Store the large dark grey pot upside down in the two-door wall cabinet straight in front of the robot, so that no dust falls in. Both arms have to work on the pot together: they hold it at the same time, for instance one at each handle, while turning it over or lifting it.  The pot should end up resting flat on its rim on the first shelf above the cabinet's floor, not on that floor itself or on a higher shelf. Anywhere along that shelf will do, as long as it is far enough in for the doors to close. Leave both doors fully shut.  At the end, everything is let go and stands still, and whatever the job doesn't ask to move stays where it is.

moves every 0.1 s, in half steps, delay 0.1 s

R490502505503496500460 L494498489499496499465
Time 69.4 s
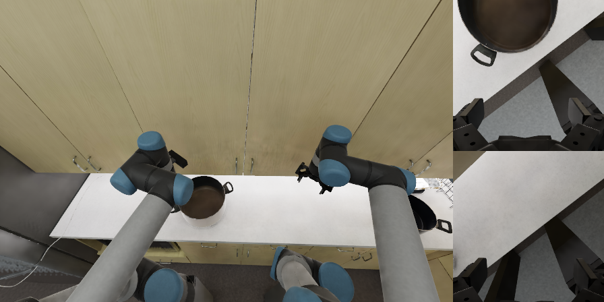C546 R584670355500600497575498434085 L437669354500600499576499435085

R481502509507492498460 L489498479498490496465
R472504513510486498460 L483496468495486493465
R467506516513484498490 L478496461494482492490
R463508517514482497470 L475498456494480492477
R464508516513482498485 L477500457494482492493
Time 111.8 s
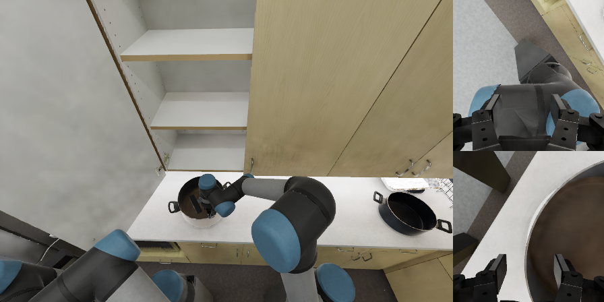C546 R468740362492600498449498586048 L403662268511599505564489576050

R524514506501496493500
R523514505501496493500
R520512505503498494500
R520512505
R517510505501498496500
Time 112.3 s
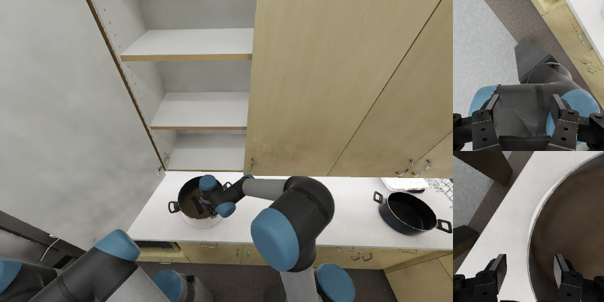C546 R471741363495600499448499585048 L403662268511599505564489576050

R516510504
R516508504
R513508504501498496500
R513506504
R513506504
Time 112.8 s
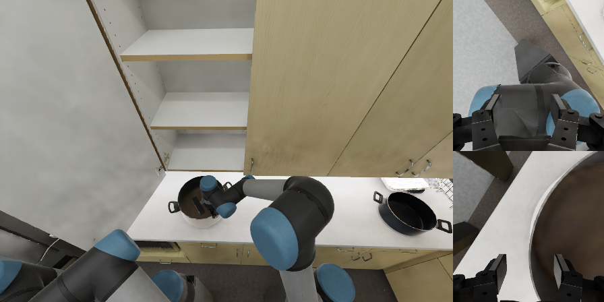C546 R472743363497600499447499585048 L403662268511599505564489576050

R513506504
R511506502500498497500
R511506502
R511506502
R511506502500500497500
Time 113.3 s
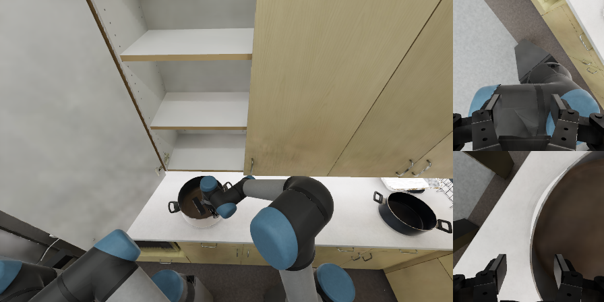C546 R473743363498600500446499584048 L403662268511599505564489576050

R511508502
R513508504501500496500
R511506502
R510504504
R509504502
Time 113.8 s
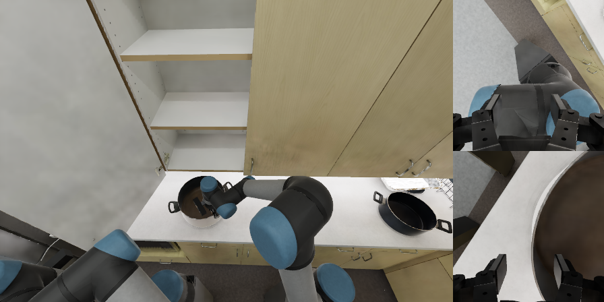C546 R475744363499600500446500584048 L403662268511599505564489576050

R506502503
R504502501
R504502501
R503502500
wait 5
R500510500
R500520500
R501530501
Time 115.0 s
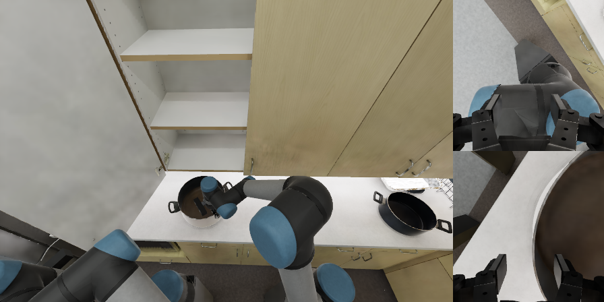C546 R475745364500600500446500584048 L403662268511599505564489576050

R500534503
R500534503
R499532501
R499526501
R500524500499498501500
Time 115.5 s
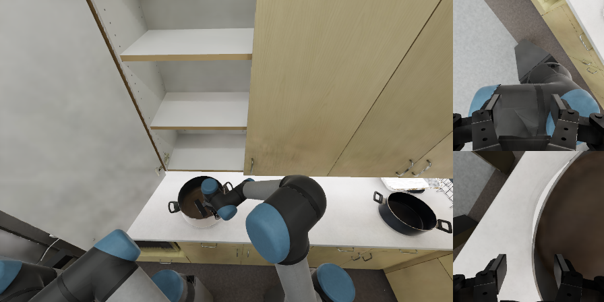C546 R476749364500600500446500584048 L403662268511599505564489576050

R500522500
R500522500
R499520501
R499518501
R499516501
